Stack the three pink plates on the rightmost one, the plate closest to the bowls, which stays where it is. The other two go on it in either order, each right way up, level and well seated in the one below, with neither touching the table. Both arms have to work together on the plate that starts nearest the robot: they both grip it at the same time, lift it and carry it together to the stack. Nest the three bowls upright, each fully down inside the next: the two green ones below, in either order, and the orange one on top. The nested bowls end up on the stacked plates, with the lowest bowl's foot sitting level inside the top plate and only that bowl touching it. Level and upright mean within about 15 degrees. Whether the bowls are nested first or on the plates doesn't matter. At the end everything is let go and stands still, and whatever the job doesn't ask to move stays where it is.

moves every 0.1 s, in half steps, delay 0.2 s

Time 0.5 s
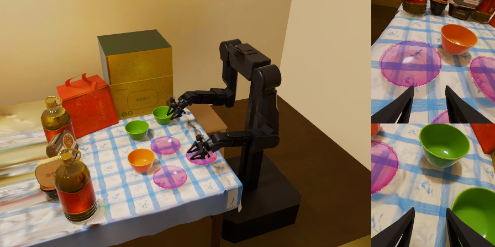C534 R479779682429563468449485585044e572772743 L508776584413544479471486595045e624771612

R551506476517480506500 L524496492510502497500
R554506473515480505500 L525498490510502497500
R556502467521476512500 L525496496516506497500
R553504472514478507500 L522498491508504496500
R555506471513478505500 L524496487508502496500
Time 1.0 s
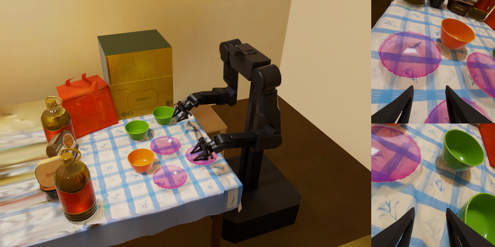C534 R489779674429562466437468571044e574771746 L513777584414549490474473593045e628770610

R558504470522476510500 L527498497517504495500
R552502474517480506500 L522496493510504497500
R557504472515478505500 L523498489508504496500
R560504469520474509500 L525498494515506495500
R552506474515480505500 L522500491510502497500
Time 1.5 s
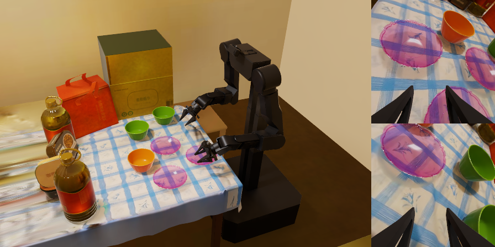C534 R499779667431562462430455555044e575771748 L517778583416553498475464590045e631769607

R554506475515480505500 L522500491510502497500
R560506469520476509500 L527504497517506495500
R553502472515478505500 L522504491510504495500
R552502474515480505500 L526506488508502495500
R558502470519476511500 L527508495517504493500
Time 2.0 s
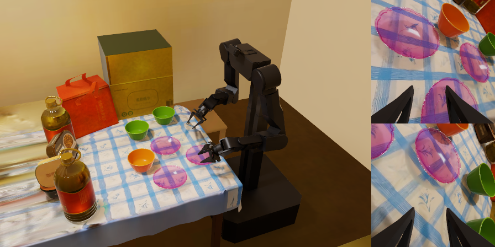C534 R510780659434563459425444536044e574771747 L522778582417556506476455586045e634767605

R551500470512478507500 L524510492511504493500
R547498470512480507500 L524510487508502495500
R555498467519476511500 L528510493517504493500
R546496468512480509500 L524510494513504494500
R541490464512480509500 L524512487511502493500
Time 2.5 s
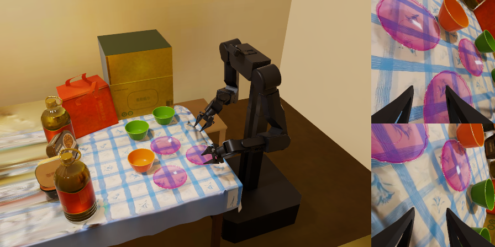C534 R522782653437566458424436514044e573771746 L526779582420557516477445581045e636766603

R547492459517476512500 L525510494515504493500
R538490460509480510500 L524510492510502495500
R543496462512480509500 L524512494513502494500
R550500461519476511500 L525516501517504493500
R541498464512480507500 L520512497510504495500
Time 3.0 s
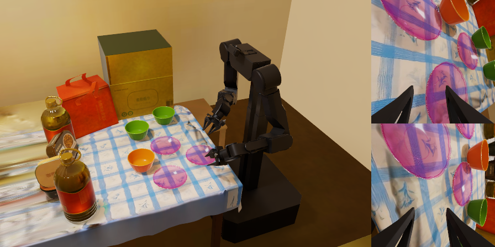C534 R534782645440567456429430490044e570772740 L531781581423558527477436573045e639764601

R537500462512480509500 L515518499511502493500
R541506464519478511500 L508516507515504493500
R538504460514480509500 L505514508513504494500
R524506462510482508500 L497514509504502499500
R511518470514482509500e490502469 L493514514
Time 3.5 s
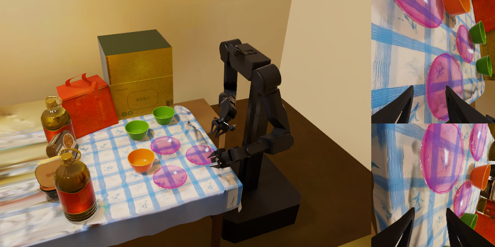C534 R546782636444570454437429469044e568773732 L535785582427559535475430567045e640764601

R507520469514486509500e491502467 L493518519e500500500
R510514472509488505500 L493516519e501500498
R504508484507492505500 L499512515
R493508491503498503500 L501508509
R493508489 L502504505
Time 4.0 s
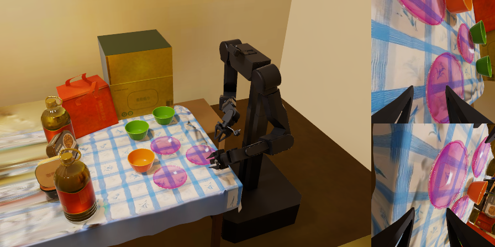C534 R548786630446571455444429457044e566774725 L533787584426558535475429566045e640764601

R488512491 L502504505
R486510491 L502504505
R486510493 L502504505
R486510491 L502504505
R489506494 L503504503
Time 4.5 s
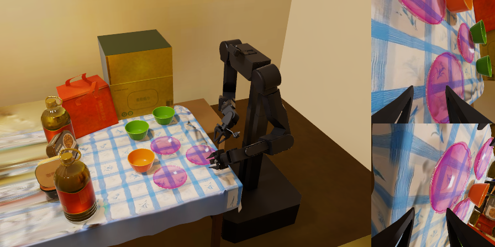C534 R547789629446571455444430456044e565774724 L533788584427558535476429566045e640764601

R491502497 L501502503
R495498496
R495498496
R497498497
hold
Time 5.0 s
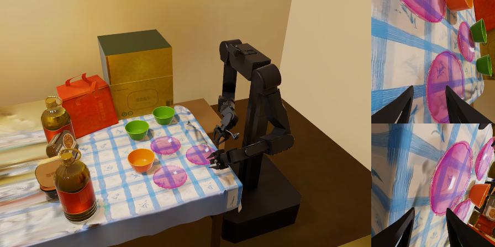C534 R546790628446571455445430455044e564774724 L533788585427558536476429566045e640764601

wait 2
R490516488 L495518515
R479530475 L491536531
R476538479 L490544539
R478536484 L492540540507500498500
R484530490504500501483 L494530528505500498482
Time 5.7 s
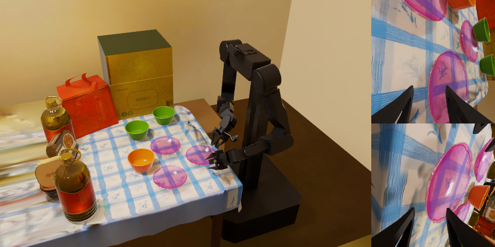C534 R543793624445570454445429456044e561773722 L532793588427559535476430567045e639764602

R488526491502500501483 L495524519503500499482
R493518495500500500472 L495518513502500501473
R497514501503500499482e483496500 L496514511504500501484
R502506501503498499482e483496500 L498508506503498499483
R499502502502498501493 L499504504503498499492
